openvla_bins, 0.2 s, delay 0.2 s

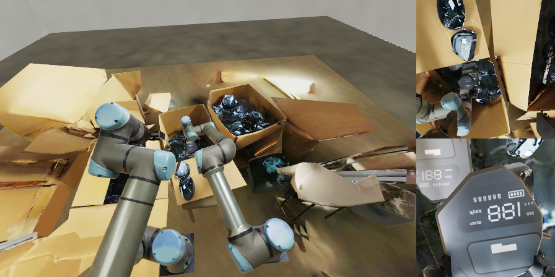R -146 58 1448, 6 62 78, -100 9 1, 82. L -257 10 728, -1 22 98, -100 9 -3, 87. Camera 1306, -3 -66 -75

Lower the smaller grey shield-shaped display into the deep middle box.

127 130 131 128 128 128 121 128 128 128 128 128 128 255
